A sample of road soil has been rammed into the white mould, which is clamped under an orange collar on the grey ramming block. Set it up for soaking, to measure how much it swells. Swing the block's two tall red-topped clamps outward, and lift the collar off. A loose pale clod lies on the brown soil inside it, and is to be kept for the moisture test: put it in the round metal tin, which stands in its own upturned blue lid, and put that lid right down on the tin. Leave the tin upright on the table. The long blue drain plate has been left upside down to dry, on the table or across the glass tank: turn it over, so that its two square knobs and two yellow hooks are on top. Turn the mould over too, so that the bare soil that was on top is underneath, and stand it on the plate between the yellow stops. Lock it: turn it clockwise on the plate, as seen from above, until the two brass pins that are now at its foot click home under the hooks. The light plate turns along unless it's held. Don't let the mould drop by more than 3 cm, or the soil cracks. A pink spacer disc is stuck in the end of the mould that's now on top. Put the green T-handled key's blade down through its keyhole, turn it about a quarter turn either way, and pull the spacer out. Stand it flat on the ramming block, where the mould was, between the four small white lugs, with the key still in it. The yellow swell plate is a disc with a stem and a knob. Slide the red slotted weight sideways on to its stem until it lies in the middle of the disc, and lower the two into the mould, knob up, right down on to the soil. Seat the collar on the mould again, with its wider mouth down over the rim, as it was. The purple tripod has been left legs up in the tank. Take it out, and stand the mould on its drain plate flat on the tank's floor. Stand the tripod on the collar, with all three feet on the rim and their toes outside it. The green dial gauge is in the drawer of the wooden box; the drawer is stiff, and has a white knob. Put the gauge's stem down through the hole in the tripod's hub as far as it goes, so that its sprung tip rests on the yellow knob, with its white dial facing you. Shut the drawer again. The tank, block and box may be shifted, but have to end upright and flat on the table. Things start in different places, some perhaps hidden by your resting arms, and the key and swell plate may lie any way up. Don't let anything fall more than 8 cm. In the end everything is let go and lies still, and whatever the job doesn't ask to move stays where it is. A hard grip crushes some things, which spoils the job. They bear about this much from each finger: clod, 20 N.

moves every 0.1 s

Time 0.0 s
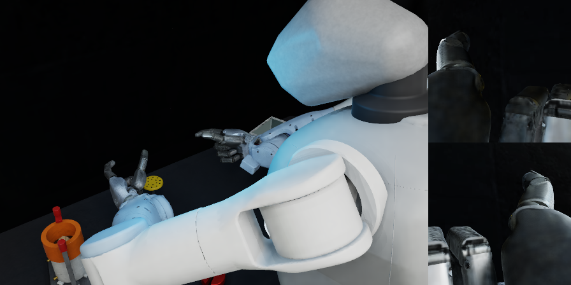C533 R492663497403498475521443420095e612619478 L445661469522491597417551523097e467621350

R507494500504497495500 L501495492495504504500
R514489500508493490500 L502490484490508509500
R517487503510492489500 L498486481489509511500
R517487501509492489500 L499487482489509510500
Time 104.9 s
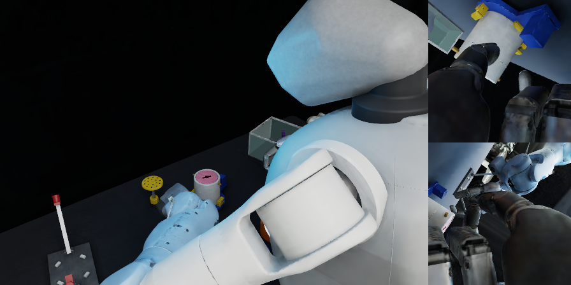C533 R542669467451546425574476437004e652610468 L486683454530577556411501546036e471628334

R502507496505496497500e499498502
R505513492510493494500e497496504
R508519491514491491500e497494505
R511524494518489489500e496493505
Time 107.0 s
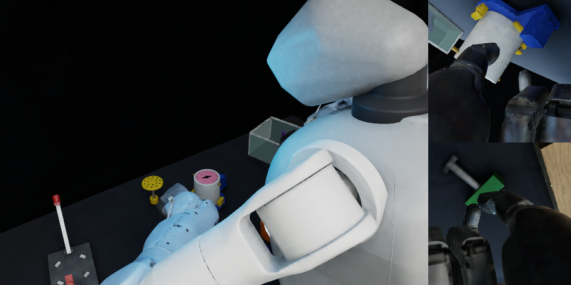C533 R558688487506598518594500465014e648597474 L486683454530577556411501546036e471628334

R500500500500500500540
R500500500500500500540
R500500500500500500530
R500500500500500500518
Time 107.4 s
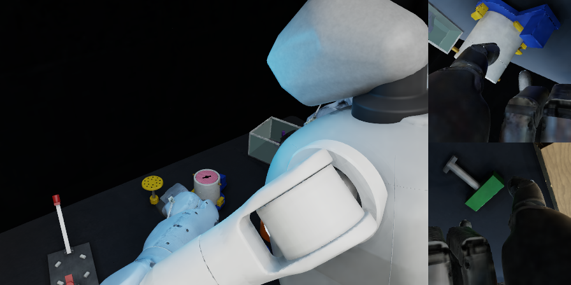C533 R558688487506598518594500465067e648597474 L486683454530577556411501546036e471628334

R500500500500500500506
hold
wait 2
R497506500500498500500
R495511501500496500500
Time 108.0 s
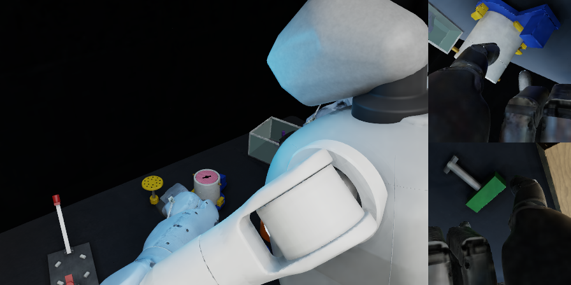C533 R557689487506598518594500466070e647597474 L486683454530577556411501546036e471628334

R495510500500496500500
R498509499
R500510499
R500511500
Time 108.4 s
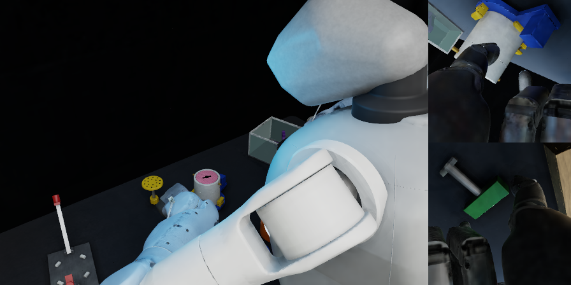C533 R556694487505598518595500469070e644599476 L486683454530577556411501546036e471628334

R500507500
R499505500
R499506500e493498504
R499504500500499500466e494497504
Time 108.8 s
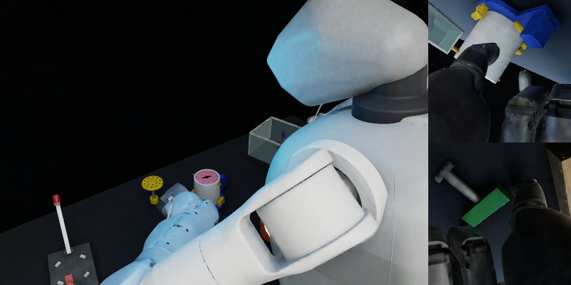C533 R556697487505598518595500470062e642599477 L486683454530577556411501546036e471628334

R499500501500499500466
R499500500500500500487
R500500499500500500488
R500500499500500500488
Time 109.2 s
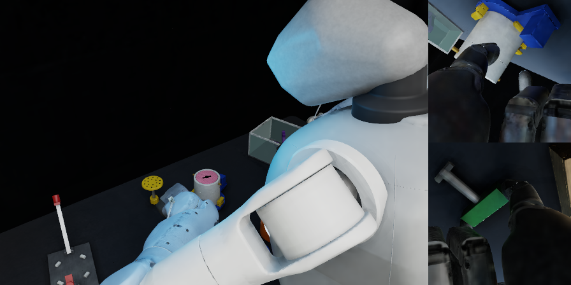C533 R556697487505598518595500470054e642598477 L486683454530577556411501546036e471628334

R500485500
R500470500
R500479501
R500495501
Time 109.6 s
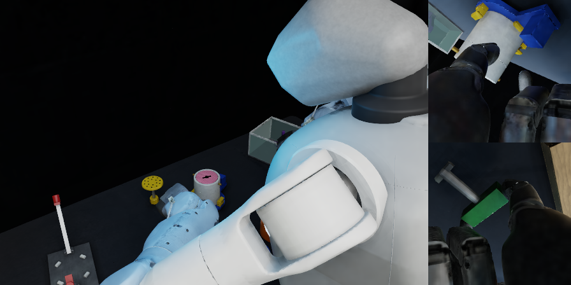C533 R556689487505598518595500470054e645596475 L486683454530577556411501546036e471628334

hold
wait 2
R497500497499500500490e498501501
R489500492494500500490e492504504
R479498484487500500490e486508506
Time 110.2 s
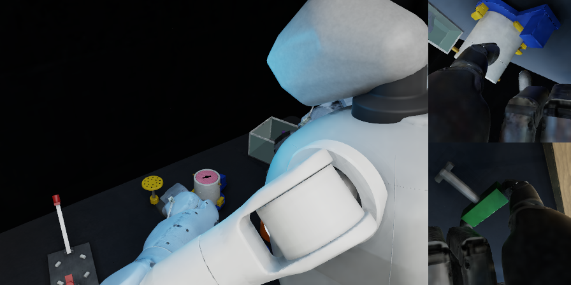C533 R553689484505599511595498470054e643598476 L486683454530577556411501546036e471628334

R469495474481500501490e480513508
R460491464475500503490e477518508
R453484457471500506490e475523506
R450475453468500508490e475526503
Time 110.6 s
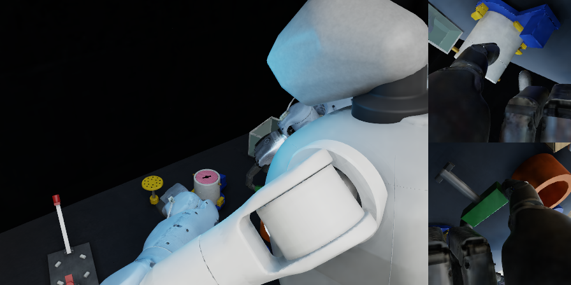C533 R535683469499596472596493471054e633606479 L486683454530577556411501546036e471628334

R451467454467500509490e475527501
R455462459468500510490e478527498
R463462468472500510490e482525496
R474468478478500509490e488519495
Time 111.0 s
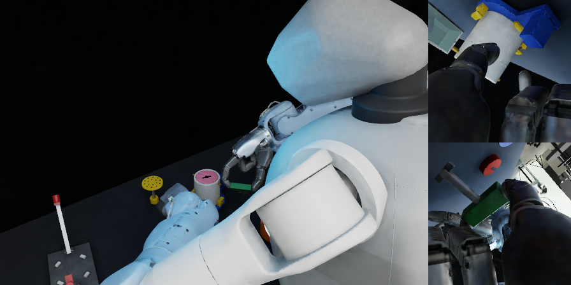C533 R519669454488576436596494474054e625616478 L486683454530577556411501546036e471628334

R486480488487500505490e493511497
R495493496495500502490e497504499
hold
hold
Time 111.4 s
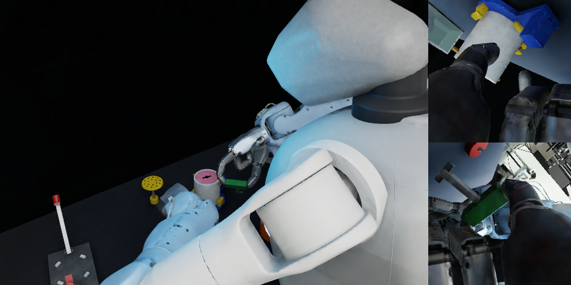C533 R515665451484567427597495475054e624618477 L486683454530577556411501546036e471627334

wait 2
L500480500501506504495
L500460500502512509495
L497452501502514512500
L498453501502515512500
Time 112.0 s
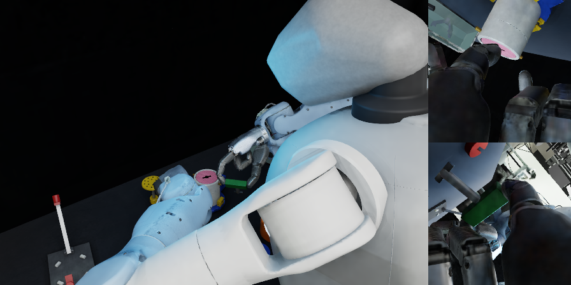C533 R515665451484567427597495475054e624618477 L486668454530580553422489561033e467620332

L498452500503515511500
L498453500502514511500
L498473500501508507500
L499492500
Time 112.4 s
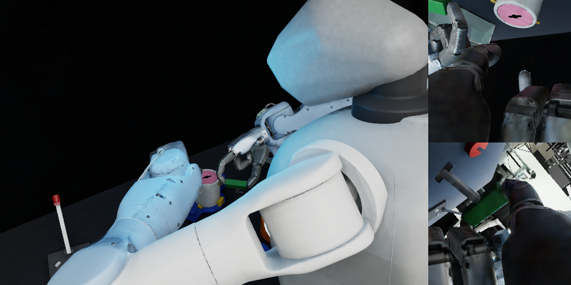C533 R515665451484567427597495475054e624618477 L486653454528582550434479572033e464613330

hold
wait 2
L504498501501503502500e499499501
L516495501503511508500e497495503
L530492499505520515500e495489505
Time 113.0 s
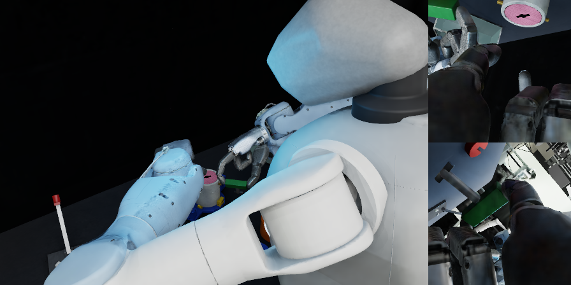C533 R515665451484567427597495475054e624618477 L491652454527583549446471579033e463611331

L540491494506527520500e494485507
L543495488505531523500e493482507
L541501482504531524500e494482507
L533506479503529522500e495483505
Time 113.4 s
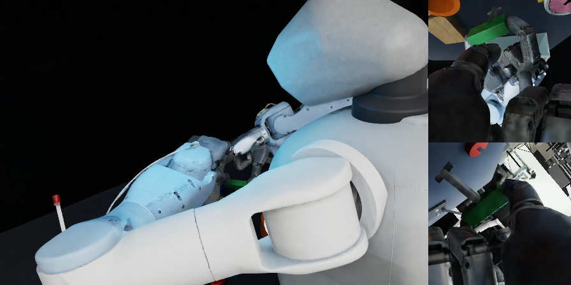C533 R515665451484567427597495475054e624618477 L509652448519588544497456590033e461605333

L523508480501523518500e496486504
L512505487500513511500e498491502
L504501495500505504500e499496501
hold
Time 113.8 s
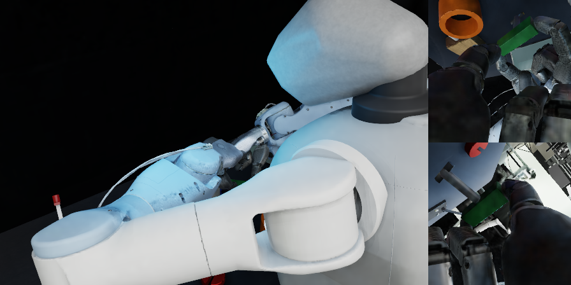C533 R515665451484567427597495475054e624618477 L513654443514590541519457588033e460601334

hold
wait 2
R498493497
R497486493
R497483493
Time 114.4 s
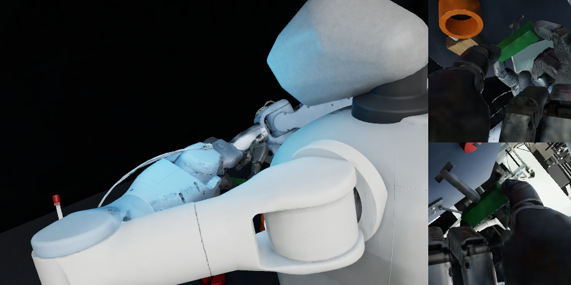C533 R515662450484567427597495475054e624618478 L513653443514590541519456588033e460601334

R497483493
R496484493
R497484493
R498491497
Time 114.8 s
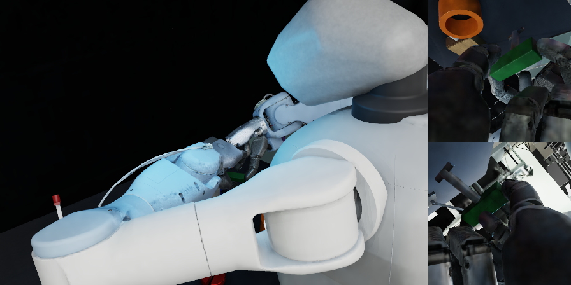C533 R513654446484567427597495475054e624616478 L513653443514590541519456588033e460601334

R500498500
hold
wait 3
L500500500501501500500
L500500500502502499500
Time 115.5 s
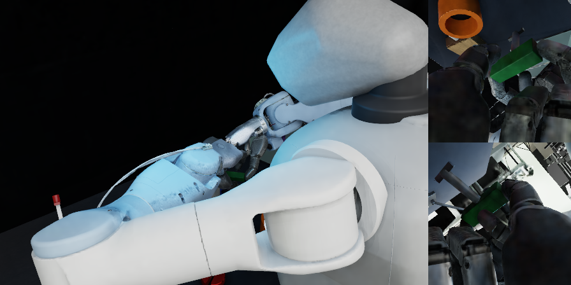C533 R513654446484567427597495475054e624616478 L513653444515589542520455587033e460601334

L500501500501502499468
L500501500500501500468
L500500500500500500491
L500500500500500500491
L500500500500500500491
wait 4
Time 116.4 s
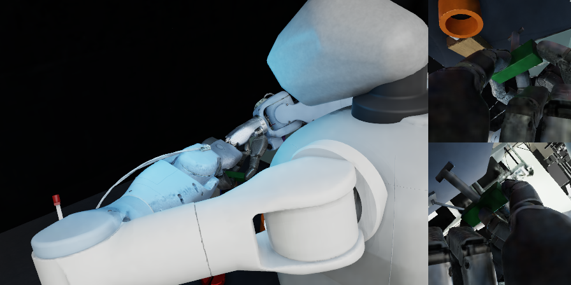C533 R513654446484567427597495475054e624616478 L513653444516589542520455587012e460601334

R500500500500500500523
R500500500500500500523
R500500500500500500514
hold
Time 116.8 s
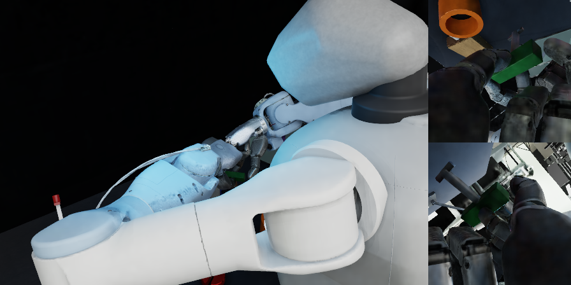C533 R513654446484567427597495475070e624616478 L513654444516589542520455587012e460601334

hold
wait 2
R502478510 L500487500
R505456520 L500474500
R506448524 L500469501
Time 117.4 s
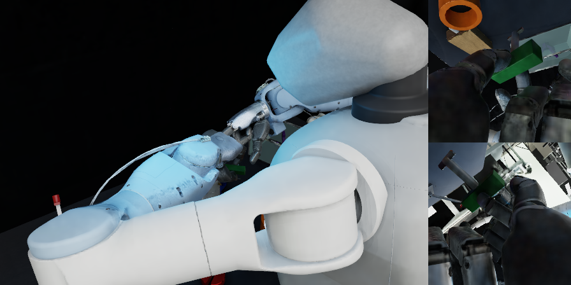C533 R515642452485567427597495475070e626612479 L513647444516589542520455587012e460599333

R507449524 L500469500
R504471514 L500482500
R500493504 L500495500
hold
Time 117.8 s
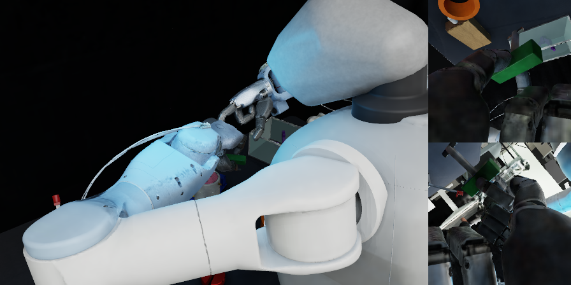C533 R516632457484567427597495475070e627608480 L513640444516589543520455587012e460596331

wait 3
L490489492
L480479485
L475475483
L476475483
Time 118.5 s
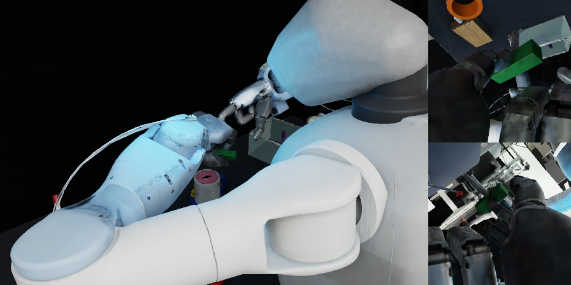C533 R516632456484567427597495475070e627608480 L506632437516589542520455587012e461593323

L486486490
L496496498
hold
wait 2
R499501500e500500500
